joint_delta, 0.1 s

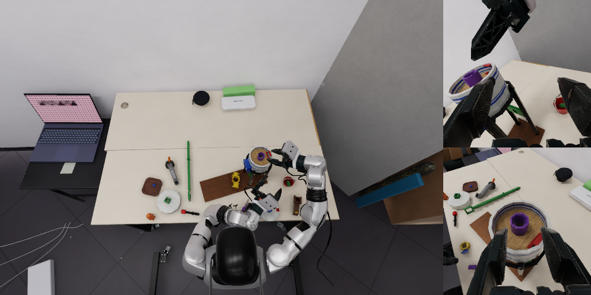R joints -97 -66 41 38 42 45 79, 373 -157 305, 44 78 -45, 87 -50 -2, 38. L joints -75 -7 -42 -23 -66 68 72, 264 -156 270, 79 -61 -3, -57 -73 -38, 70. Camera 20 39 1116, 44 0 -90, -2 -100 -1

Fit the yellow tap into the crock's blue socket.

R501500497498505498499501
